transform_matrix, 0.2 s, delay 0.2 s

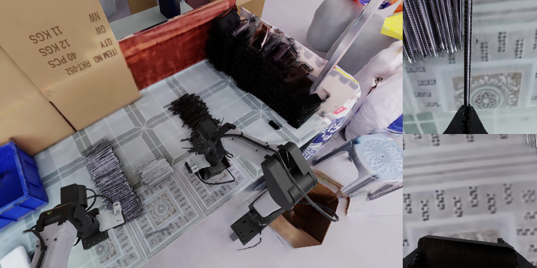R 251 -196 58, 2 41 -91, 99 -11 -3, 53. L 270 206 80, -1 1 -100, -99 11 1, 3. Camera 9 -16 861, 42 -30 -86, -57 -82 0
right matrix: 0.108 0.994 0.018 0.251 0.906 -0.106 0.410 -0.196 0.409 -0.028 -0.912 0.058; gripper: 0.053
left matrix: -0.106 -0.994 -0.007 0.270 -0.994 0.106 0.006 0.206 -0.005 0.008 -1.000 0.080; gripper: 0.003

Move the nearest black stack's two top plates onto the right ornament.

right matrix: 0.120 0.993 0.013 0.250 0.897 -0.114 0.427 -0.186 0.426 -0.040 -0.904 0.027; gripper: 0.013
left matrix: -0.106 -0.994 -0.007 0.270 -0.994 0.106 0.009 0.206 -0.008 0.008 -1.000 0.080; gripper: 0.000
